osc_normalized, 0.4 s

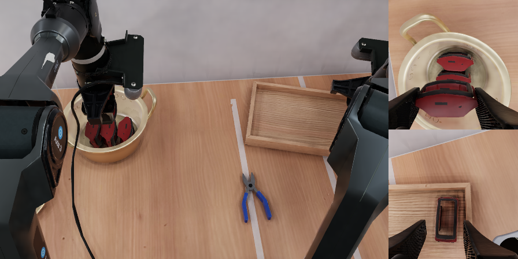R 409 -386 67, 42 -9 -90, -26 -96 -3, 45. L 397 111 111, 12 -5 -99, -99 -1 -12, 62. Camera -133 -22 713, 61 -3 -79, -5 -100 0

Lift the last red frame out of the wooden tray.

[-0.002, 0.002, -0.001, 0.000, 0.000, 0.000, 0.11, -0.001, 0.002, -0.002, -0.003, 0.002, 0.003, -0.10]
